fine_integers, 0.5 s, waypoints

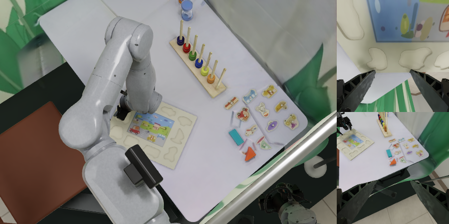R 387 -242 181, 21 53 -82, 93 -37 0, 78. L 158 346 12, -23 40 -89, -87 -50 0, 78. Camera 15 -169 1780, 15 21 -97, 81 -59 0
38666,-24173,18061,-22503,-15166,-7037,7780,15807,34609,1223,-24598,14243,5960,7755

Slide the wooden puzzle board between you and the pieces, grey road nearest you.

38661,-24155,18055,-22493,-15187,-7030,7816,18797,31334,1250,-23877,15359,5580,7840
